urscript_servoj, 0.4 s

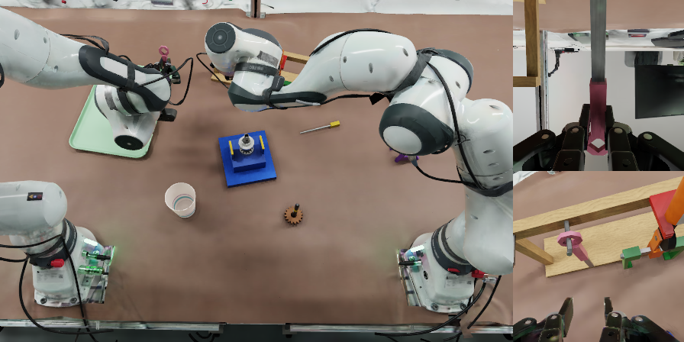R joints 54 39 -1 -81 -32 130 100, 516 62 181, 45 -6 -89, -40 -91 -14, 36. L joints 5 6 -39 -149 145 124 18, 541 284 211, 97 -10 -24, 9 100 -2, 13. Camera -262 6 1100, 44 -1 -90, 1 -100 2
servoj([0.9477, 0.6813, -0.0165, -1.4135, -0.5507, 2.2693, 1.7426]) # right
rq_move(149) # right
servoj([0.0915, 0.1060, -0.6887, -2.5992, 2.5369, 2.1559, 0.3126]) # left
rq_move(215) # left

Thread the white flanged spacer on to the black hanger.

servoj([0.6374, 0.3571, 0.2615, -1.9077, 0.1084, 2.4505, 1.6118]) # right
rq_move(68) # right
servoj([-0.0633, 0.3847, -0.7318, -2.4062, 2.3876, 1.9814, 0.4972]) # left
rq_move(255) # left
